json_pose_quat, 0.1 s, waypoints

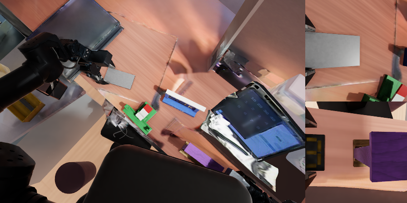R 112 -280 15, 9 24 -97, 93 -36 0, 71. L 369 283 13, 0 -50 -86, -100 -1 0, 62. Camera 154 28 853, 19 6 -98, 31 -95 0
{"right": {"position": [0.112, -0.280, 0.015], "rotation": [0.073, -0.817, -0.563, -0.104], "gripper": 0.071}, "left": {"position": [0.369, 0.283, 0.013], "rotation": [0.184, 0.684, -0.681, 0.185], "gripper": 0.062}}

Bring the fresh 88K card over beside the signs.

{"right": {"position": [0.114, -0.280, 0.011], "rotation": [0.071, -0.817, -0.563, -0.106], "gripper": 0.021}, "left": {"rotation": [0.183, 0.687, -0.679, 0.185], "gripper": 0.021}}
